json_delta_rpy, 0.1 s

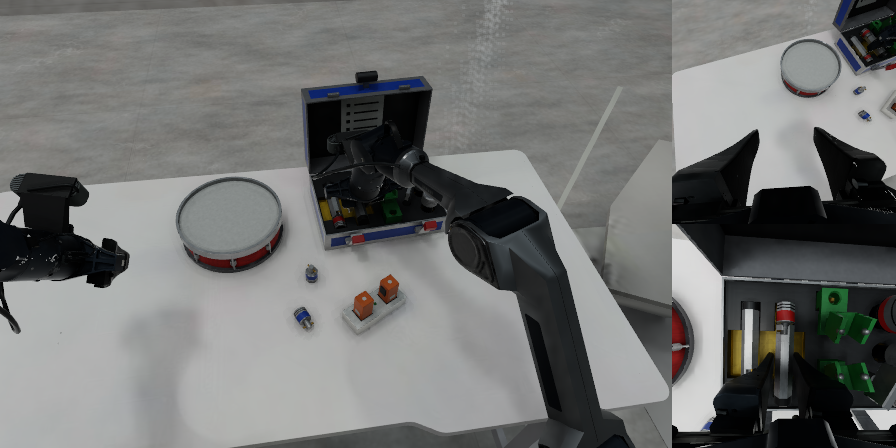R 515 -106 55, 34 4 -94, 11 -99 0, 22. L 300 293 205, 57 -13 -82, -22 -98 0, 69. Camera -107 13 723, 65 -8 -76, -10 -99 2

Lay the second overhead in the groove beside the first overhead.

{"right": {"position": {"x": 0.4, "y": 0.0, "z": -1.7}, "rotation": {"roll": 0.0, "pitch": 0.4, "yaw": 0.0}, "grip": 0.00}}
